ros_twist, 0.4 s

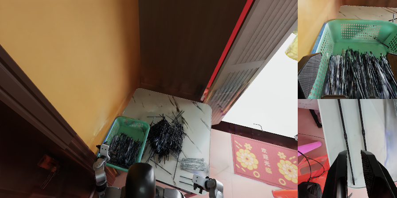R 100 -342 65, 20 29 -94, 91 -40 7, 16. L 301 219 193, 92 -22 -31, -23 -97 2, 82. Camera -56 -18 1102, 64 0 -77, 2 -100 1

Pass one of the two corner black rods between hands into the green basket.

right_twist: {linear: {x: -0.008, y: -0.006, z: -0.035}, angular: {x: -0.16, y: 0.15, z: 0.15}}
right_gripper: {position: 0.014}
left_twist: {linear: {x: 0.000, y: 0.000, z: 0.000}, angular: {x: 0.00, y: 0.00, z: 0.00}}
left_gripper: {position: 0.082}
